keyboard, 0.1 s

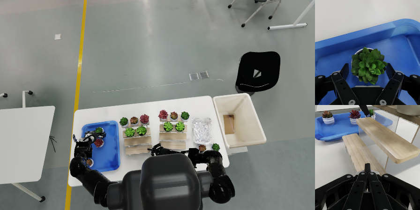R -78 1288 229, -86 42 29, 32 0 95, 0. L -475 1328 371, 8 87 49, 99 0 -14, 79. Camera 1356, -1 91 41, 100 1 0

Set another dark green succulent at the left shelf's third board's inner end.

L> x24
